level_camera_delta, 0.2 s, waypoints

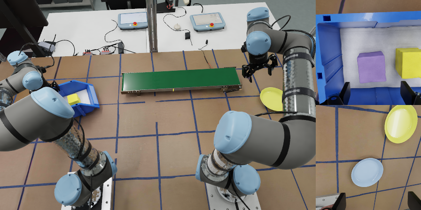R 480 739 584, 38 89 -25, 92 -34 18, 88. L -643 922 611, 0 100 0, 93 0 37, 74. Camera 1096, -2 86 51, 100 2 0

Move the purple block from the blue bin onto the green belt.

R500500500500500500500 L498559498500493500501
